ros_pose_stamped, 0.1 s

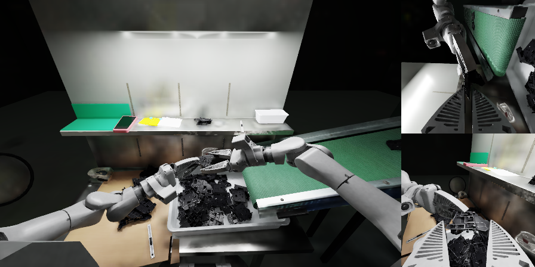R 311 -12 296, 33 84 -42, 94 -33 8, 96. L 315 38 294, 58 -81 10, 4 -10 -99, 14. Base. Camera -233 23 759, 86 -1 -51, 0 -100 0
right_pose: {position: {x: 0.3106, y: -0.0120, z: 0.2959}, orientation: {x: -0.676, y: -0.505, z: -0.457, w: 0.283}}
right_gripper: {position: 0.0955}
left_pose: {position: {x: 0.3151, y: 0.0377, z: 0.2944}, orientation: {x: -0.214, y: 0.636, z: -0.708, w: 0.218}}
left_gripper: {position: 0.0139}
base: {forward: 0.0000, left: 0.0000, turn_left: 0.000}

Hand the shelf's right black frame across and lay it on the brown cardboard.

right_pose: {position: {x: 0.3105, y: -0.0121, z: 0.2954}, orientation: {x: -0.676, y: -0.505, z: -0.456, w: 0.282}}
right_gripper: {position: 0.0895}
left_pose: {position: {x: 0.3165, y: 0.0383, z: 0.2971}, orientation: {x: -0.214, y: 0.635, z: -0.709, w: 0.219}}
left_gripper: {position: 0.0041}
base: {forward: -0.0003, left: 0.0002, turn_left: 0.000}
